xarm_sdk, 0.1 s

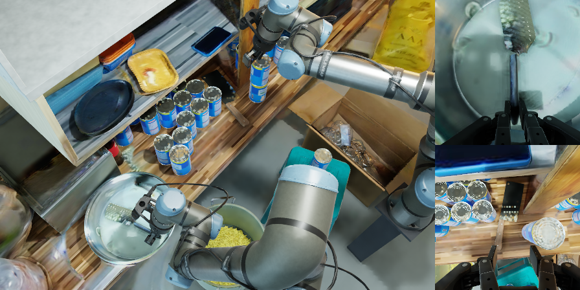R 689 -115 304, 29 3 -96, 13 -99 1, 52. L 463 477 35, 20 22 -95, 44 -89 -12, 16. Camera 26 530 1263, 41 -30 -86, -60 -80 0
right.set_servo_cartesian([689.2, -114.7, 303.9, 179.6, -17.1, 7.5])
right.set_gripper_position(505)
left.set_servo_cartesian([463.3, 476.8, 35.5, -173.1, -16.1, 24.5])
left.set_gripper_position(159)

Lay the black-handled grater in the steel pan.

right.set_servo_cartesian([689.2, -114.7, 303.9, 179.5, -17.1, 7.5])
right.set_gripper_position(507)
left.set_servo_cartesian([462.9, 476.1, 30.0, -173.1, -16.0, 24.5])
left.set_gripper_position(390)
